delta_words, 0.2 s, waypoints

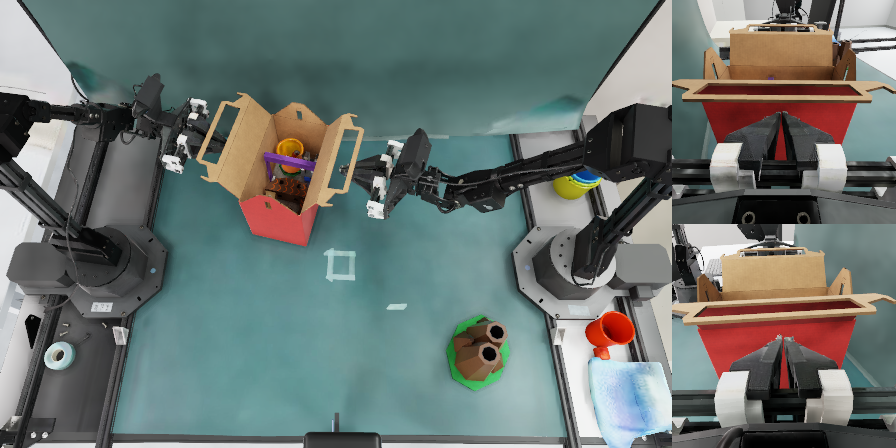R 18 740 455, -94 12 31, 31 0 95, 0. L -228 736 514, 96 11 -24, -25 0 -97, 0. Camera 906, -1 91 42, 100 1 0

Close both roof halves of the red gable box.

R left 7 up 5 near 2 ccw 1 L right 5 up 2 near 1 tipaway 0
